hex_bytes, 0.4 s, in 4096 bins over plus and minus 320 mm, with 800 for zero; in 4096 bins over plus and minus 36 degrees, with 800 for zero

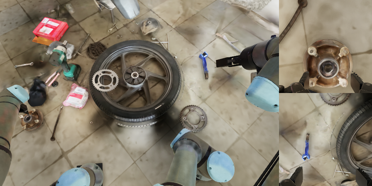R 341 516 349, -6 89 45, -99 0 -12, 87. L -674 808 219, 0 100 0, -87 0 -50, 71. Camera 926, -2 92 40, 100 2 0

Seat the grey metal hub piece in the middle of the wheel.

8008008008008008000068028008987FF7F880032D
